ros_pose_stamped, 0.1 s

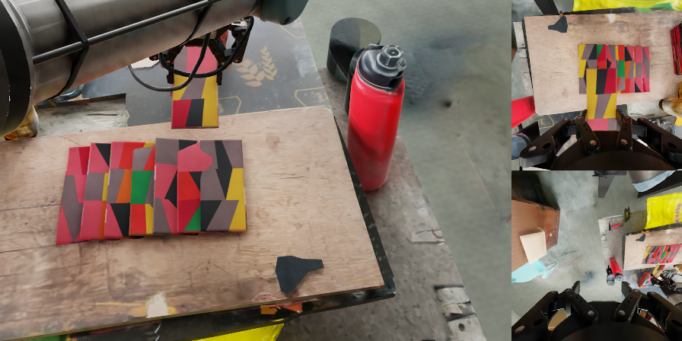R 375 -368 415, 49 0 -87, 1 100 1, 87. L 659 85 111, 0 9 -100, -5 99 9, 62. Camera 1 5 716, 63 -1 -78, -1 -100 0
right_pose: {position: {x: 0.3753, y: -0.3675, z: 0.4151}, orientation: {x: 0.007, y: 0.968, z: 0.003, w: 0.251}}
right_gripper: {position: 0.0873}
left_pose: {position: {x: 0.6588, y: 0.0853, z: 0.1113}, orientation: {x: -0.026, y: 0.999, z: 0.045, w: 0.004}}
left_gripper: {position: 0.0623}

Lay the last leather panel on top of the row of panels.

right_gripper: {position: 0.0874}
left_pose: {position: {x: 0.5750, y: 0.0233, z: 0.0854}, orientation: {x: -0.034, y: 0.998, z: 0.062, w: -0.001}}
left_gripper: {position: 0.0517}
